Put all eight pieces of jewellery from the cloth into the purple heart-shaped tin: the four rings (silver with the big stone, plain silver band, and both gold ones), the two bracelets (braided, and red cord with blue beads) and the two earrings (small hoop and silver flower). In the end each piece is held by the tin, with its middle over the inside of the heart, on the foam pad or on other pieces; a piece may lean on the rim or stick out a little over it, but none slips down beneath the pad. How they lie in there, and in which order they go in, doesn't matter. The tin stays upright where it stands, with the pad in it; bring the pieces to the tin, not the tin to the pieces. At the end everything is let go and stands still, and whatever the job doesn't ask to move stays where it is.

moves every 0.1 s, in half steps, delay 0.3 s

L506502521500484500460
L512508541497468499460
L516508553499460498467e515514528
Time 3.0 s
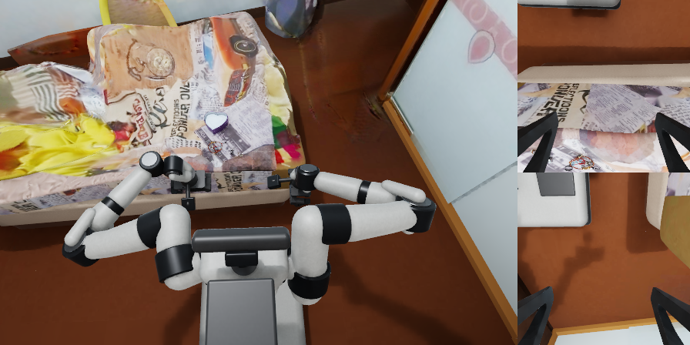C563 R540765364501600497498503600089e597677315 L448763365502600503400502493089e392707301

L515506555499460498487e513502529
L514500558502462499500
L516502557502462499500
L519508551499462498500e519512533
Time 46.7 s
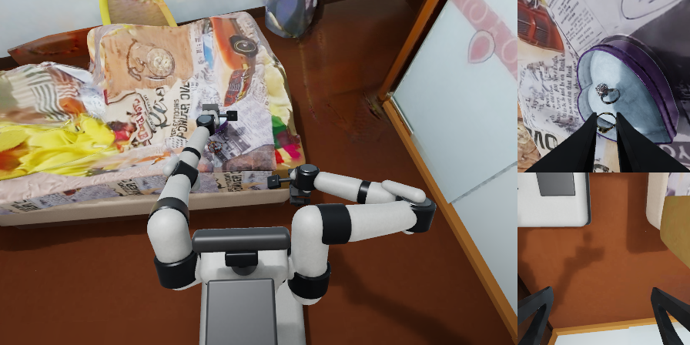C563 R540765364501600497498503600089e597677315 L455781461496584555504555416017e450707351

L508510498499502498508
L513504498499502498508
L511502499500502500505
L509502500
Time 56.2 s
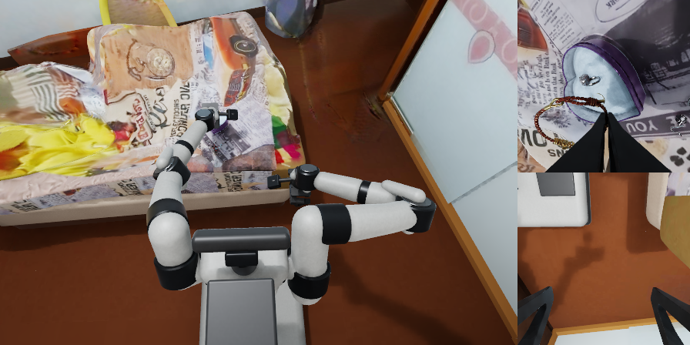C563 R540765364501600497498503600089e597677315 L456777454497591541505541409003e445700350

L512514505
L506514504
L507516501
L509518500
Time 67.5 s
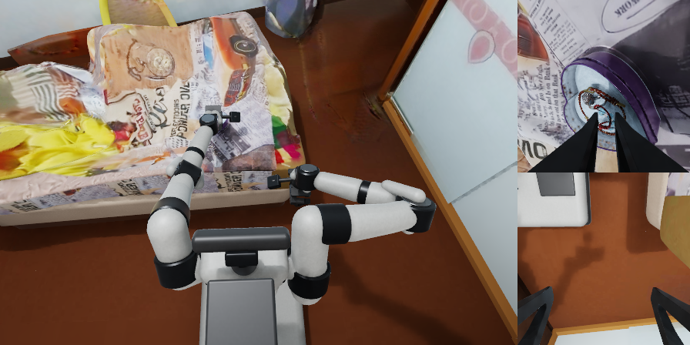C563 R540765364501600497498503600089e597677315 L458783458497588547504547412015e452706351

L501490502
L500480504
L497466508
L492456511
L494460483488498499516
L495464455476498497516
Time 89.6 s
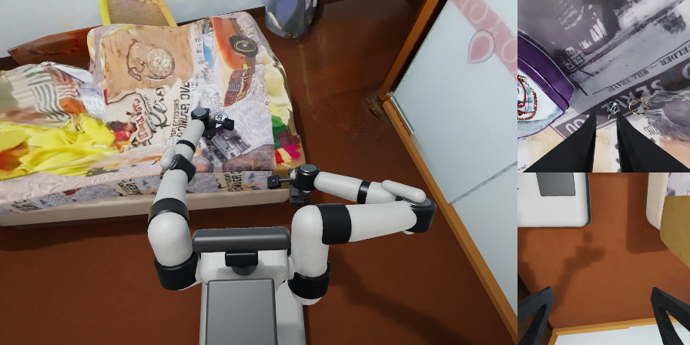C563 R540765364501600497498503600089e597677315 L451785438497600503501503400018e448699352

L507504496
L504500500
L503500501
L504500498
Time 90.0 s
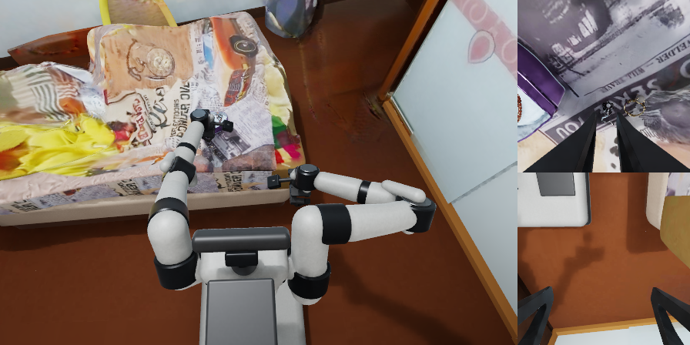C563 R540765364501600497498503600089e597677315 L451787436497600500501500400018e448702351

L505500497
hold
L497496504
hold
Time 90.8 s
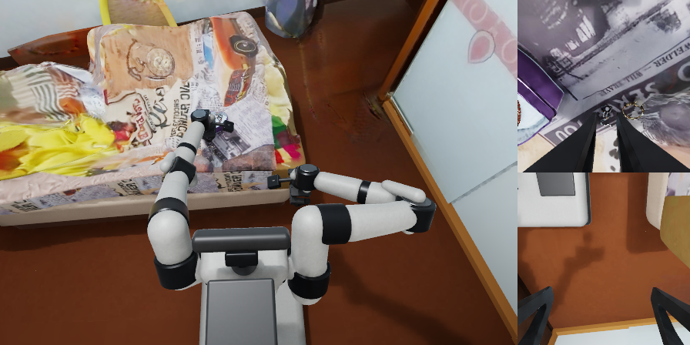C563 R540765364501600497498503600089e597677315 L452787436497600500501500400018e448702351

L503520496502500499500
L503524496
L503522496
L504512500
L506508499
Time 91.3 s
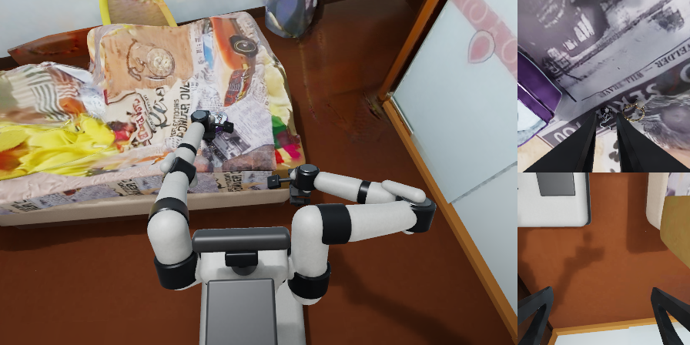C563 R540765364501600497498503600089e597677315 L451790436497600500501500400018e448703351

L505508497499500498489
L507506496499500498488
L504506495500500500495
L503506496
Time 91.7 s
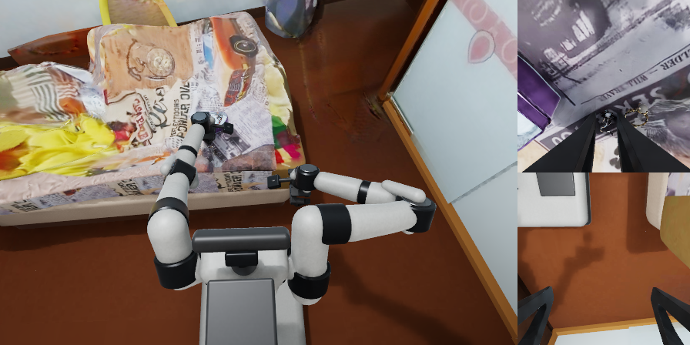C563 R540765364501600497498503600089e597677315 L451790436497600500501500400013e448705351

hold
L495504498
L495494498
L496486497
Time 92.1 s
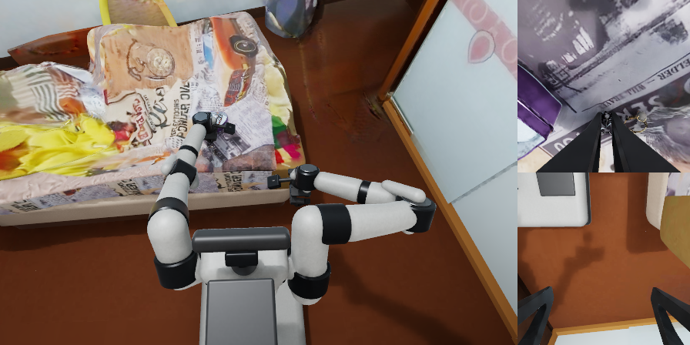C563 R540765364501600497498503600089e597677315 L453790436498600501499501400009e449704351

L497470499
L491456505
L487444509
L488440511e472468494
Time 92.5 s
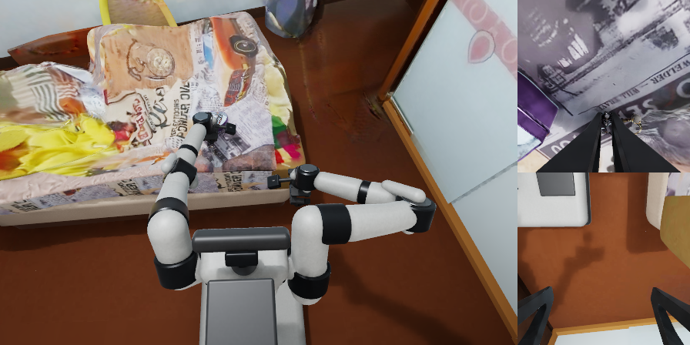C563 R540765364501600497498503600089e597677315 L455789435499600499499499400009e448701351

L487462509e472488494
L487486502
L493500495
L495502494
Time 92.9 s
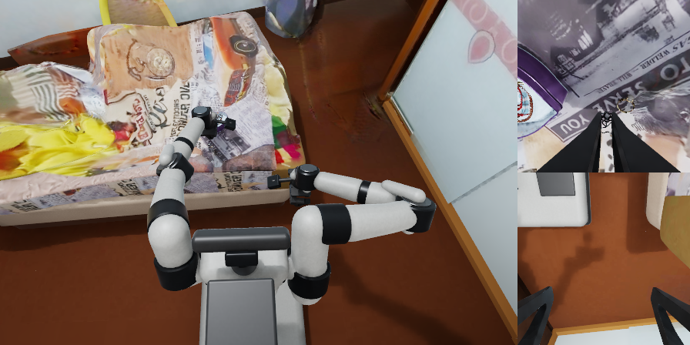C563 R540765364501600497498503600089e597677315 L454779437498600502500502400009e447696351

hold
hold
hold
hold
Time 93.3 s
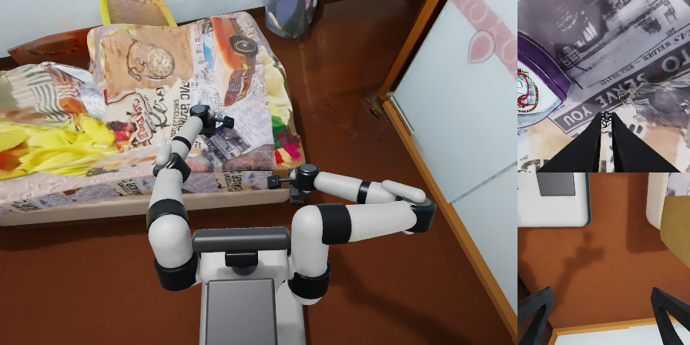C563 R540765364501600497498503600089e597677315 L453780436498600501500501400009e445695351

hold
hold
hold
L502486517513500500500
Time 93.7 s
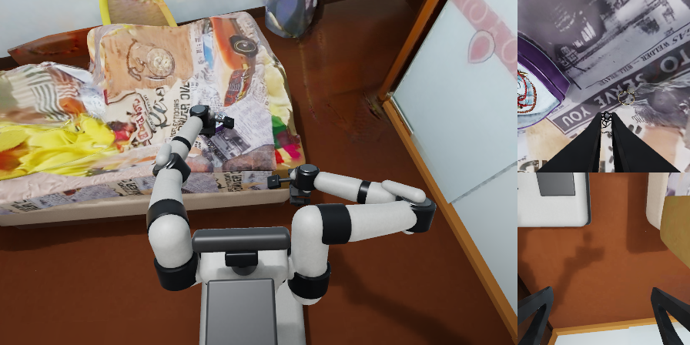C563 R540765364501600497498503600089e597677315 L453780436498600501500501400009e444695350

L503472532529500499500
L500466549538498501500
L494468555537496501500
L501482554536498500500
L508490554536500500500
L510504551536498500500
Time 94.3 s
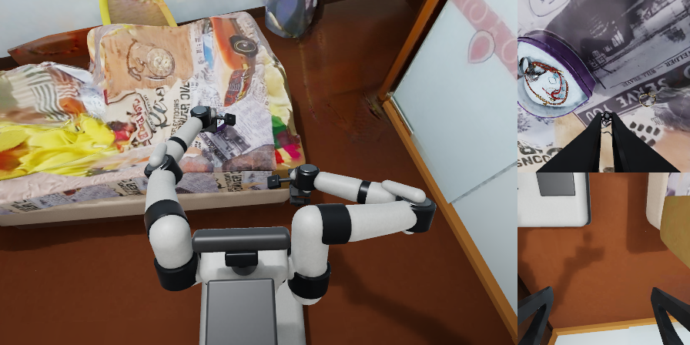C563 R540765364501600497498503600089e597677315 L454775444498597522502522403009e440695349

L510508551536498500500
L517520545533498499500
L514526536529498499500
L514524522520500499500
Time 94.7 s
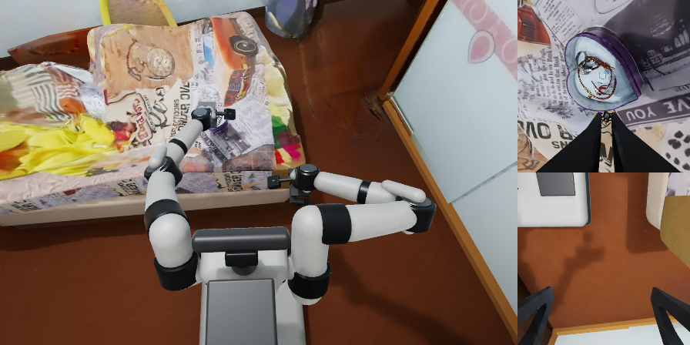C563 R540765364501600497498503600089e597677315 L455773454497588547502547412009e440698349

L514524513508502498500
L510520511
L510518506
L515518503
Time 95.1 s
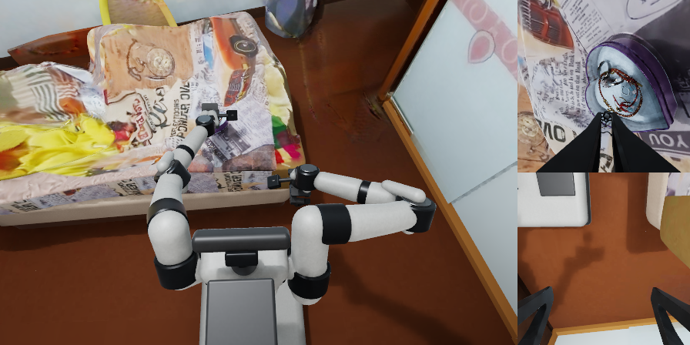C563 R540765364501600497498503600089e597677315 L455777460496581558503559419009e445703350

L512518501
L509518500
L507516501
L508518498
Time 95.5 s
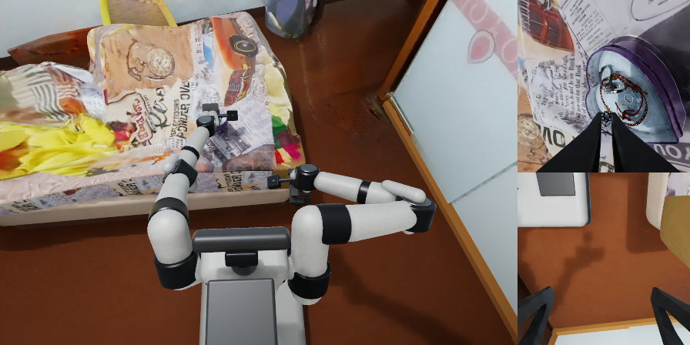C563 R540765364501600497498503600089e597677315 L456779461496580559503560420009e449705351

L510518497
L513512498
L513502500502502499508
L513498503502502499508
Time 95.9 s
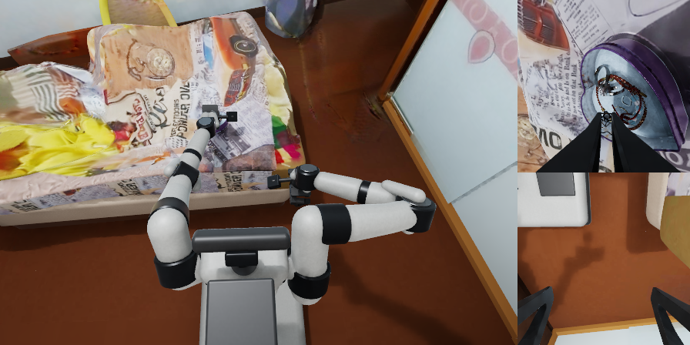C563 R540765364501600497498503600089e597677315 L454783461496581559504559419009e450708350

L505500502502502499506
L502498504
L505498502
hold
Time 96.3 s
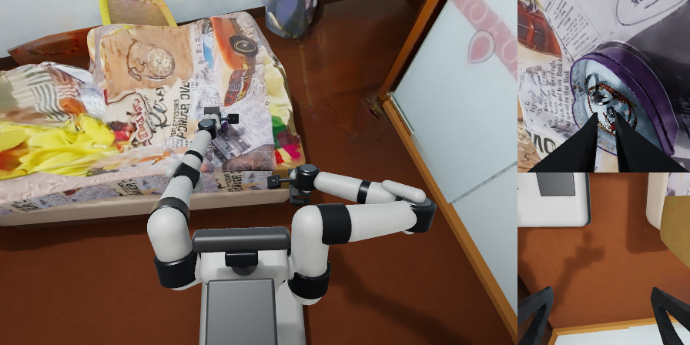C563 R540765364501600497498503600089e597677315 L456783461496581559504559419016e451709350

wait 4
L499488503
L500478504
L497460511
L486456512
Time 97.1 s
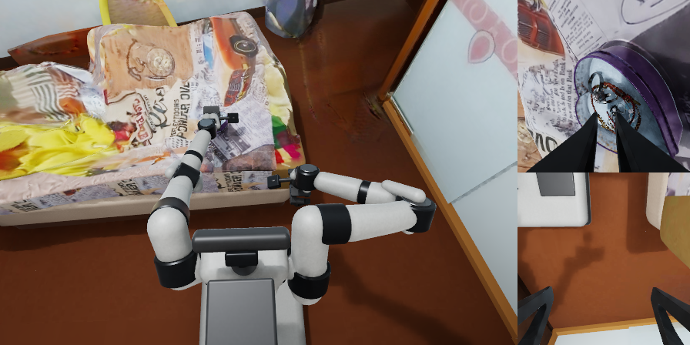C563 R540765364501600497498503600089e597677315 L457783461498581559504559419016e451708350

L479462486488500506514
L479468459475506508514
L472474449469508509508e450456490
L464480451469508509500e446472487
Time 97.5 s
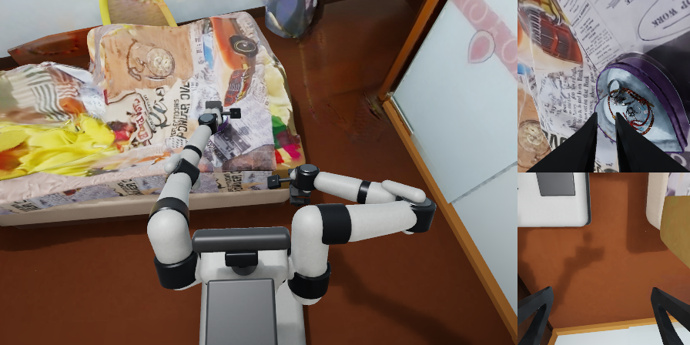C563 R540765364501600497498503600089e597677315 L460776461500582557501557418022e449702351

L473500442466510508500
L482512438463512508500
L488516441461514507500
L488514446463512508500
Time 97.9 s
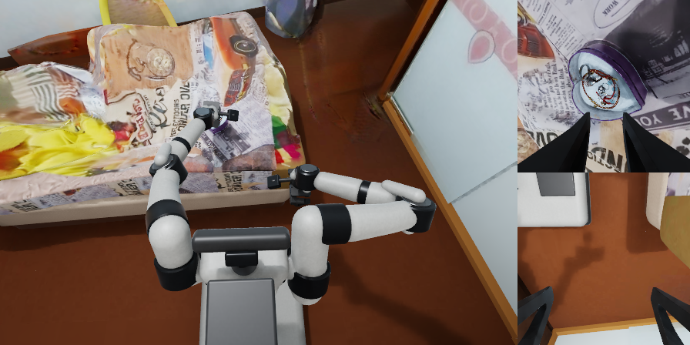C563 R540765364501600497498503600089e597677315 L456774450498593536492536407029e443694350

L489508470480506506500
L494512476482508505500
L493518468476508506500
L497520468476506506500
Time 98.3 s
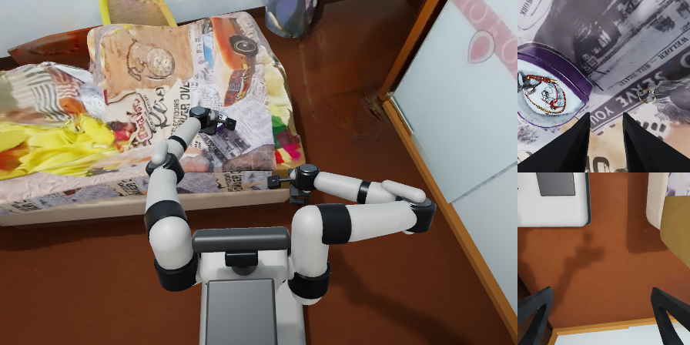C563 R540765364501600497498503600089e597677315 L455778439497599514484514402029e442693350

L502516479486506503500
L503518483487504502500e513512504
L496518484487504502500
L496522484486504503500
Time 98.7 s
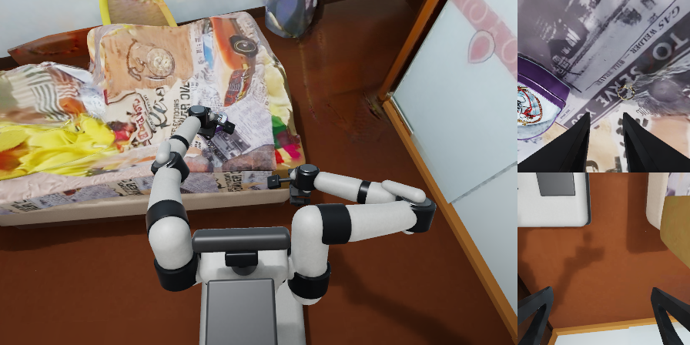C563 R540765364501600497498503600089e597677315 L454780435494600502478500403029e445693351

L501520484487504502500
L505518484489502501500
L503516485490502503500
L498514487492502502500
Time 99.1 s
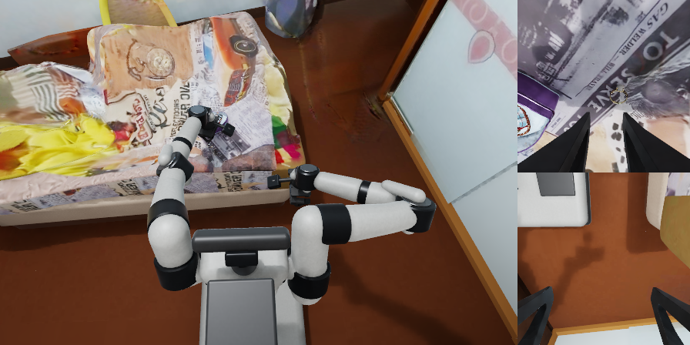C563 R540765364501600497498503600089e597677315 L453782433493600495475494403029e447696352

L504510491491504500500
L504510491492504502500
L504510491
L505508493
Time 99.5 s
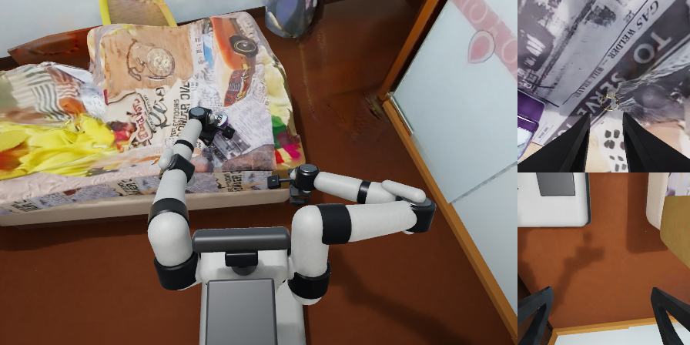C563 R540765364501600497498503600089e597677315 L452785432491599490474488404029e448699352

L503502496
hold
hold
hold
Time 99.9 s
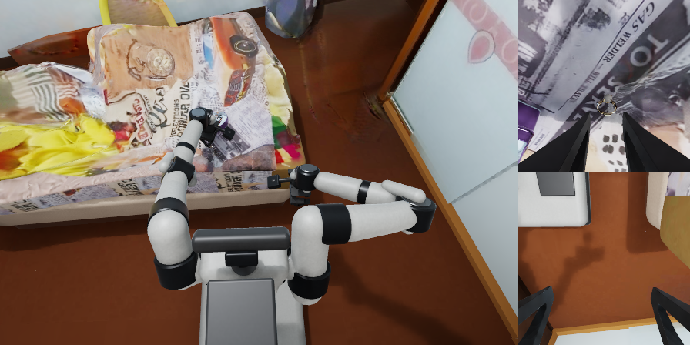C563 R540765364501600497498503600089e597677315 L452786431491599488474486405029e448702351

hold
L500510496501498493500
L502520495503498485500
L495522496503498489500
L481520494
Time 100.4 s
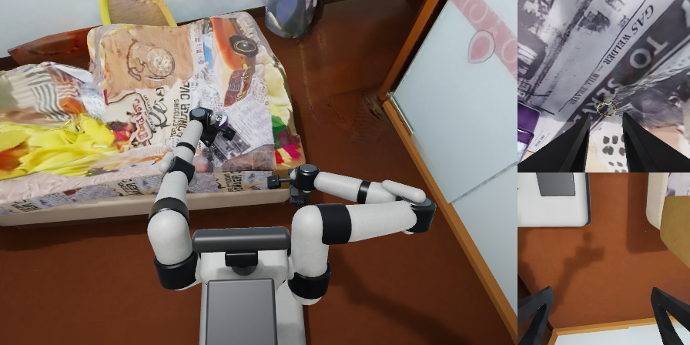C563 R540765364501600497498503600089e597677315 L454786430493599488473487405029e447702351

L490516494
L497508499
L498504501500500500484
L496504500501500502484
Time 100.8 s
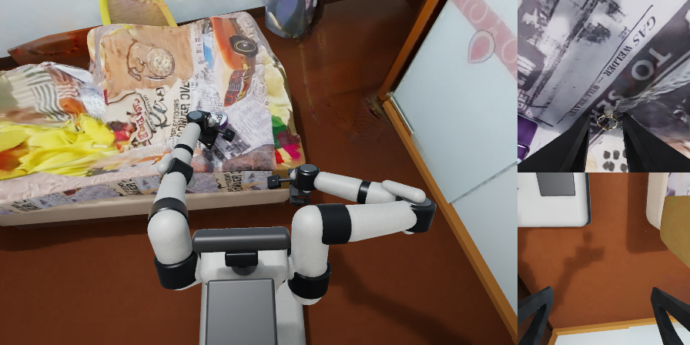C563 R540765364501600497498503600089e597677315 L454789430498599489473489404029e446703351

L497506499500500500492
hold
L498506496e504496503
L498504496e505492502
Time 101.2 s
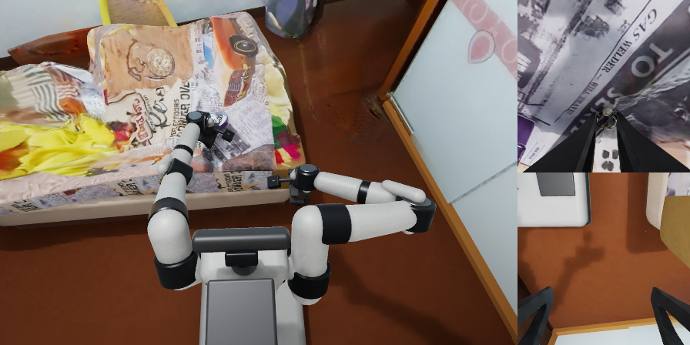C563 R540765364501600497498503600089e597677315 L453789430497599490473489404018e446703351

L499494498500500500506
L499484498
L498468501
L496456505
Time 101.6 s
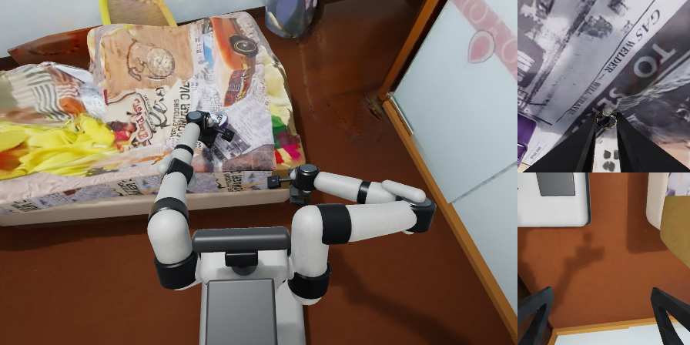C563 R540765364501600497498503600089e597677315 L453789430498599489473489404018e447701351

L502442513
L507438514
L510460511
L506480508
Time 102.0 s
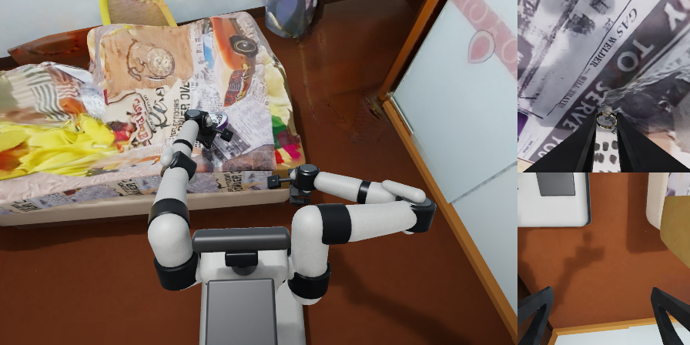C563 R540765364501600497498503600089e597677315 L452784428498599488474487404018e450694352

L505494502
hold
L504498503e495502498
L505494506e495502498
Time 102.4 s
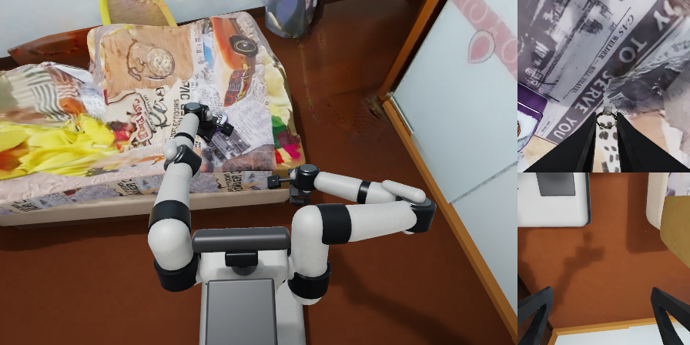C563 R540765364501600497498503600089e597677315 L453779429498599489474488404018e454689353

L500494504
L491498500
hold
hold
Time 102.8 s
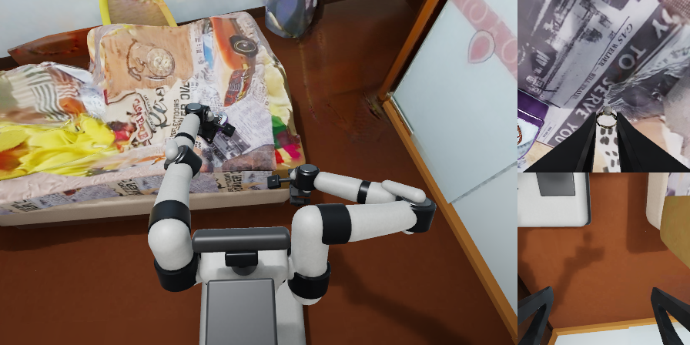C563 R540765364501600497498503600089e597677315 L454779429498599489472489404018e454689353

hold
hold
hold
hold
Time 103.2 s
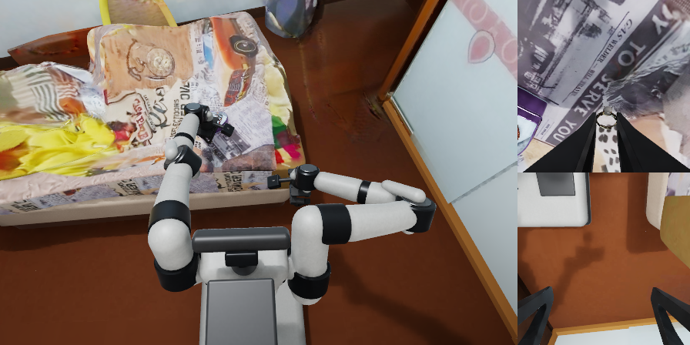C563 R540765364501600497498503600089e597677315 L454779429498599489473489404018e454689353

hold
L503488519515494499500
L502476535529488499500
L507472544533488499500
L521476550534490496500
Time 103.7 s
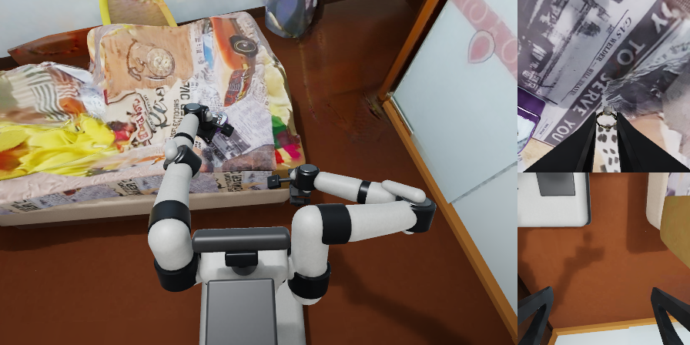C563 R540765364501600497498503600089e597677315 L453779431499600493475493403018e456687353

L521486550534490496500
L511492548534486496500
L508498546533486494500
L509502545533486494500
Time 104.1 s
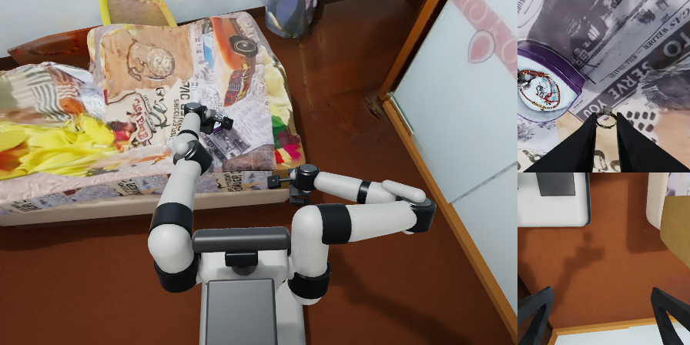C563 R540765364501600497498503600089e597677315 L453774441500598518484518403018e462683353

L514510545533486494500
L515518542531486495500
L516522541529488494500
L512522537526490493500
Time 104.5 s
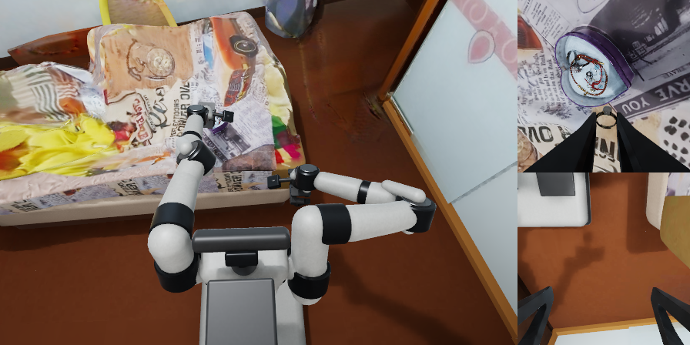C563 R540765364501600497498503600089e597677315 L452772451498590543495542410018e463684353

L498524523518492495500
L491530509506494499500
L495528507
L500526504
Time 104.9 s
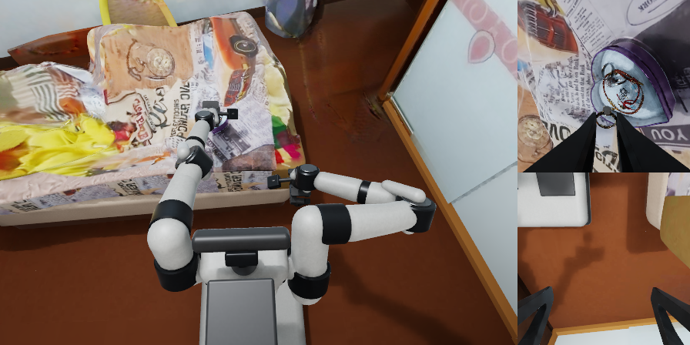C563 R540765364501600497498503600089e597677315 L456774460498581559502559419018e459692353

L495526498
L491526496
L495520498
L500518500
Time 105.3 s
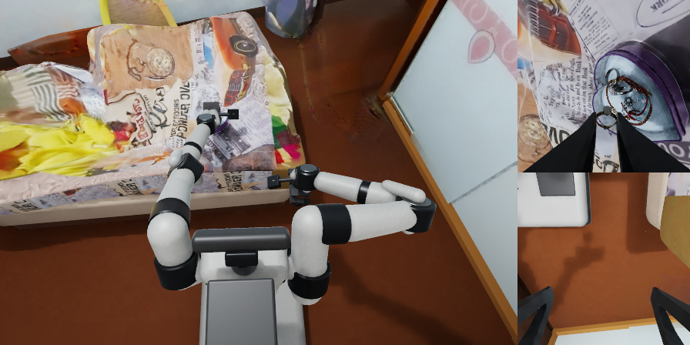C563 R540765364501600497498503600089e597677315 L456778462497580560503560420018e453700352

L502518499
L501520497
L504518495
L512512496497502499514
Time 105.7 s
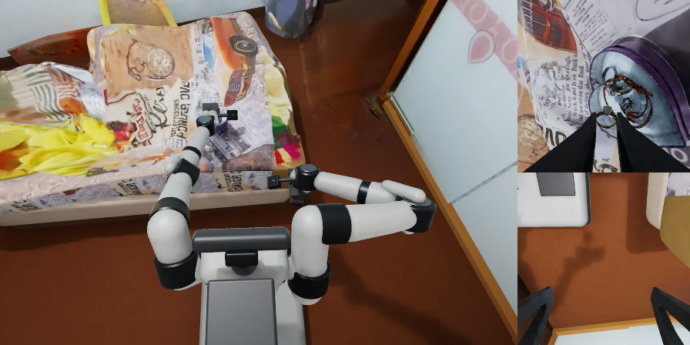C563 R540765364501600497498503600089e597677315 L455780463496580560503560420018e451705351

L515506499499504498508
L513502500
L508504498
L505504497
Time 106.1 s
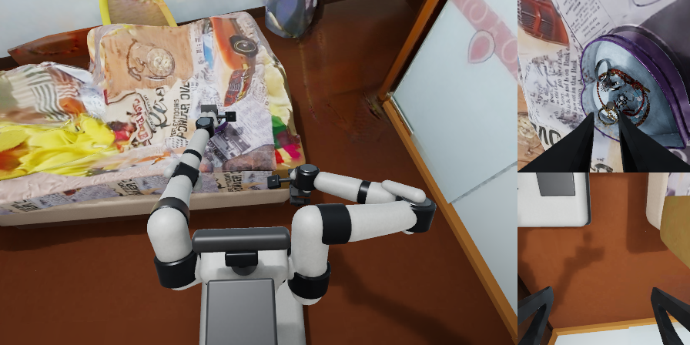C563 R540765364501600497498503600089e597677315 L454781462495580560503560420028e450708350

L505504497
L504502498
hold
hold
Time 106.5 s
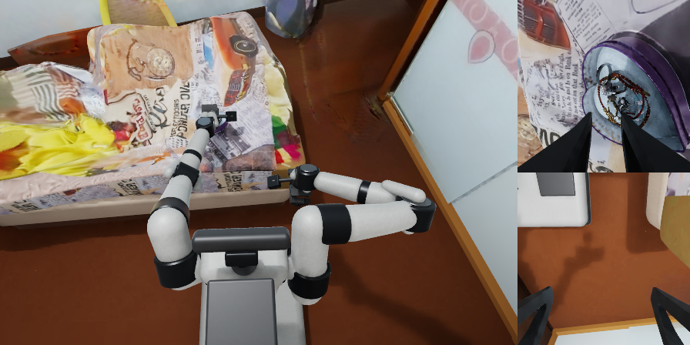C563 R540765364501600497498503600089e597677315 L454781462496580559503560420026e450708350

hold
hold
L499490503
L498480505
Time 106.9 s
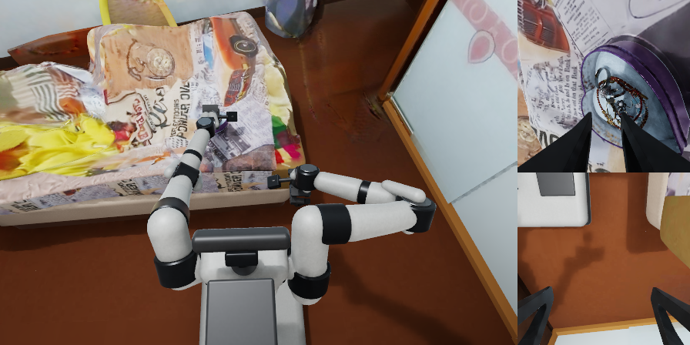C563 R540765364501600497498503600089e597677315 L455782462497580560503560420026e450708351

L497468511
L490462512
L484454486485498501540
L478446462471498501540
L464438469479494502540e470428495
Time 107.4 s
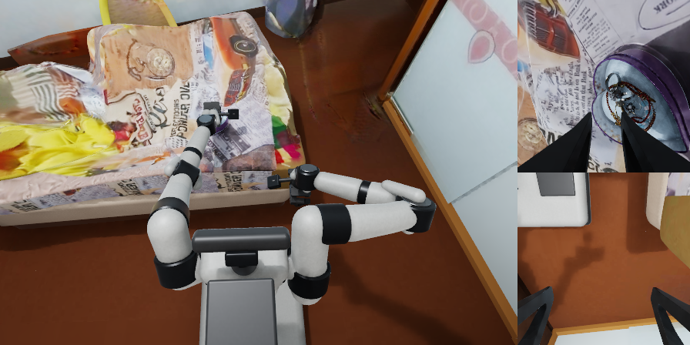C563 R540765364501600497498503600089e597677315 L457777464499580560502560420026e450702351

L467448483489496501531e446464487
L476484474489498501519
L477498473489498501507
L484492481492498502500
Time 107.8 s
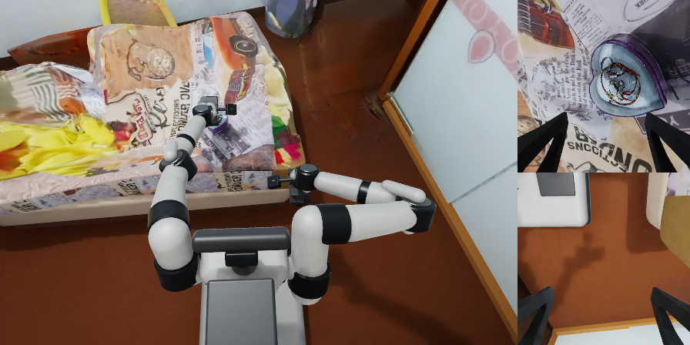C563 R540765364501600497498503600089e597677315 L455768457499588548503548412083e448691351

L490484489494498501500
L495490489
L492494488496498500500
L490496489
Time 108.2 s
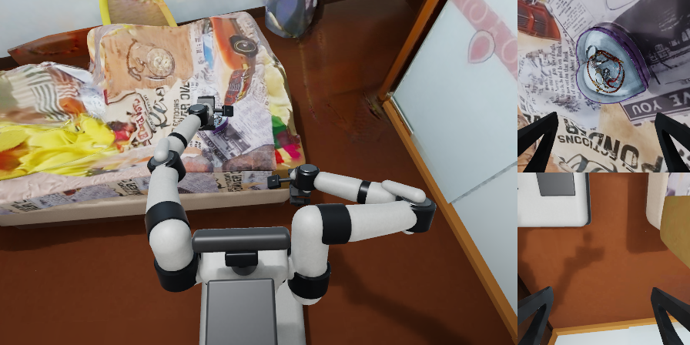C563 R540765364501600497498503600089e597677315 L453768453498591542503542409089e443689349

L488494490494498501500
L493494490494500501500
L495494494
L494496496
